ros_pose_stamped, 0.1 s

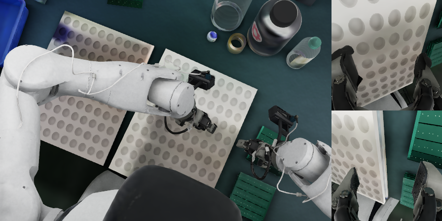R 342 -171 80, 2 41 -91, -4 -91 -41, 79. L 353 -12 79, -1 -41 -91, -5 -91 41, 80. Camera 181 18 1255, 14 6 -99, 41 -91 0
right_pose: {position: {x: 0.3423, y: -0.1714, z: 0.0804}, orientation: {x: -0.978, y: 0.021, z: -0.005, w: 0.207}}
right_gripper: {position: 0.0791}
left_pose: {position: {x: 0.3527, y: -0.0121, z: 0.0793}, orientation: {x: 0.977, y: -0.024, z: -0.001, w: 0.210}}
left_gripper: {position: 0.0799}

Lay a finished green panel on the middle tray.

right_pose: {position: {x: 0.3491, y: -0.1970, z: 0.0784}, orientation: {x: -0.979, y: 0.029, z: -0.008, w: 0.203}}
right_gripper: {position: 0.0640}
left_pose: {position: {x: 0.3575, y: -0.0479, z: 0.0783}, orientation: {x: 0.978, y: -0.028, z: -0.003, w: 0.206}}
left_gripper: {position: 0.0635}
